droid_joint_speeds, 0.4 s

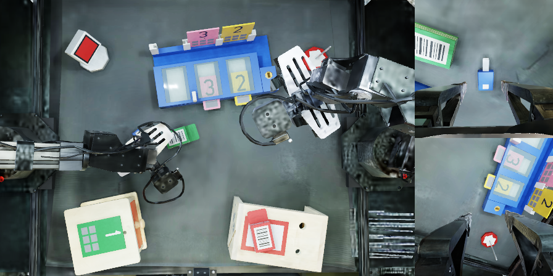R joints -20 -15 13 4 77 -51, 100 -152 253, 2 25 -97, 86 49 15, 42. L joints -2 10 26 11 60 43, 33 150 39, 16 12 -98, -62 79 -1, 47. Camera -1 1 853, 5 -2 -100, 0 -100 2

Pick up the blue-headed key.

[0.00, 0.00, 0.00, 0.00, 0.00, 0.00, 0.34, 0.00, 0.06, 0.04, 0.01, -0.09, -0.02, 0.27]
